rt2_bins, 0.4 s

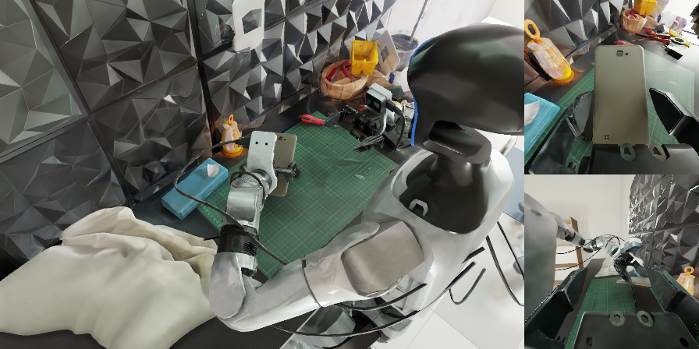R 216 -99 161, 10 97 22, 100 -9 -3, 82. L 299 9 87, 39 -79 -48, -85 -51 14, 78. Camera -38 367 663, 45 -43 -78, -69 -73 0

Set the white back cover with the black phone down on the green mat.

0 128 132 132 142 126 130 0 121 127 143 102 118 120 58
